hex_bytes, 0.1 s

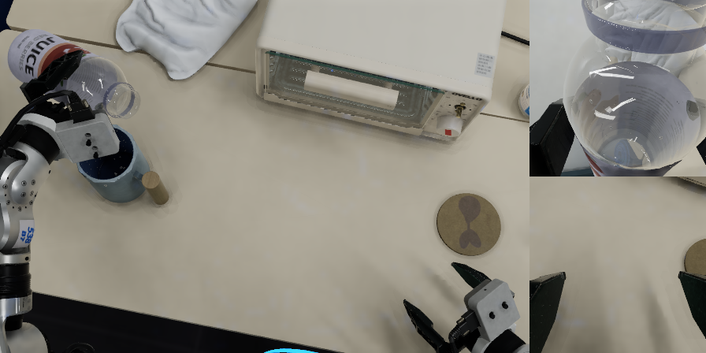R 221 863 103, -56 43 70, 81 11 58, 82. L -215 739 338, 37 36 86, 19 87 -45, 72. Camera 920, 0 96 28, 100 0 0

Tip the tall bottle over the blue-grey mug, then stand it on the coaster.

8008008008008008000007928227D181779B91250E
